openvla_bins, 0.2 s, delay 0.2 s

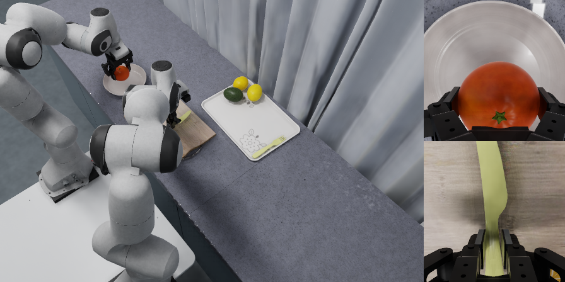R -169 -73 1494, 0 55 83, 65 64 -42, 16. L -405 -304 1626, 3 54 84, -75 57 -34, 67. Camera 1265, 0 -55 -83

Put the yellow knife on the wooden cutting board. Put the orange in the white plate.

128 130 132 128 128 128 1 128 130 132 128 127 129 82
